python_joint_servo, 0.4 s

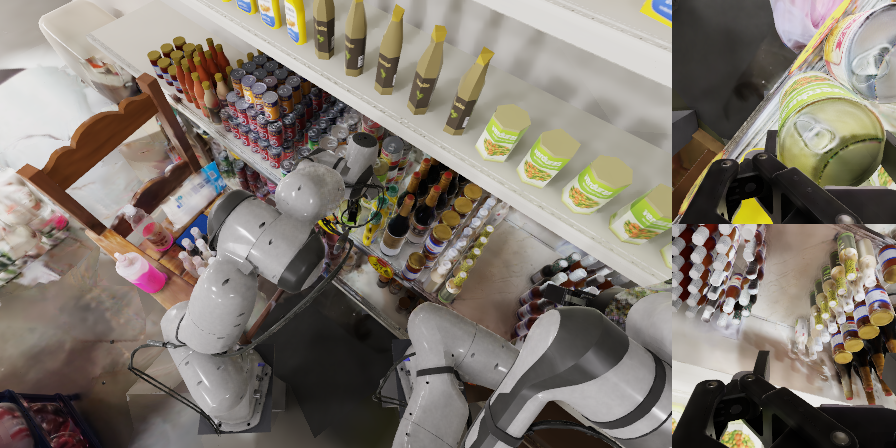R joints -33 -90 -15 -138 -11 76 -22, 39 -431 664, 42 -22 -88, 38 93 -5, 89. L joints -55 29 20 -109 -11 131 64, 496 -72 220, -4 7 -100, 100 -8 -5, 78. Camera -127 13 1275, 48 -3 -88, -4 -100 1
right.servo_j([-0.575, -1.570, -0.254, -2.401, -0.185, 1.333, -0.377])
right.gripper.move(0.089)
left.servo_j([-0.954, 0.506, 0.355, -1.904, -0.190, 2.294, 1.124])
left.gripper.move(0.078)

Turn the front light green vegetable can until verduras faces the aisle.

left.servo_j([-0.983, 0.540, 0.388, -1.842, -0.236, 2.230, 0.778])
left.gripper.move(0.038)
